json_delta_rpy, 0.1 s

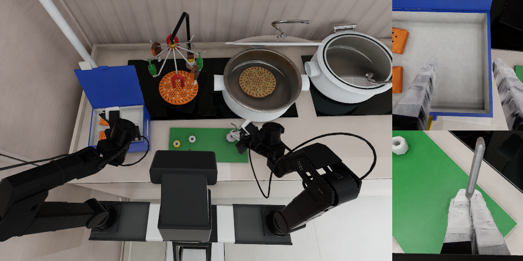R 309 -156 81, 57 64 -51, 74 -67 -1, 5. L 298 228 175, 79 11 -60, 13 -99 -1, 58. Camera 9 -31 844, 37 2 -93, 3 -100 -1

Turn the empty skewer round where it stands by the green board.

{"right": {"position": {"x": -1.0, "y": 1.3, "z": 0.6}, "rotation": {"roll": 0.1, "pitch": -0.2, "yaw": 3.6}, "grip": 0.00}, "left": {"position": {"x": -2.5, "y": 9.9, "z": -3.7}, "rotation": {"roll": -0.5, "pitch": 1.9, "yaw": -0.3}}}
